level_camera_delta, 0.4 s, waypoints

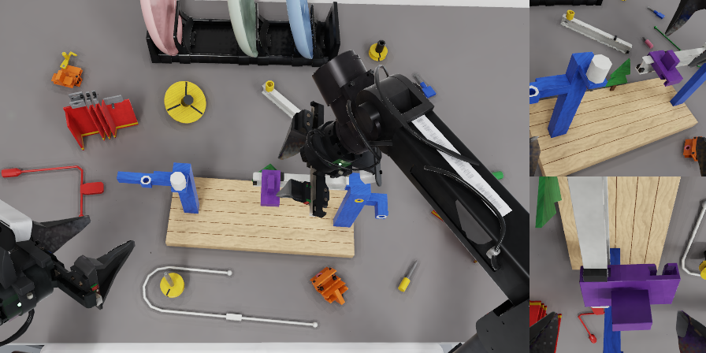R 56 652 305, -51 86 4, -6 1 -100, 61. L -174 581 183, 61 45 65, 79 -36 -50, 80. Camera 853, 4 91 42, 100 -4 0

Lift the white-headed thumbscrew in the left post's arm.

R510474535501512498471 L507500510469489482493
